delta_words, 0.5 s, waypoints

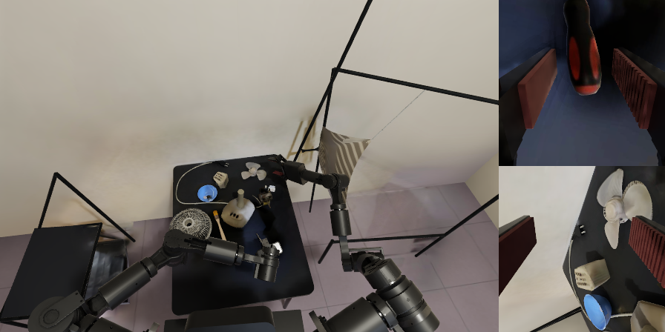R 113 1055 834, -56 53 64, 32 85 -42, 73. L 82 1210 448, 3 94 34, 93 -15 34, 46. Camera 1234, 0 79 62, 100 0 0

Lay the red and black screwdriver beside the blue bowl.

R right 0 open 1 L left 1 away 1 tipaway 0 close 16
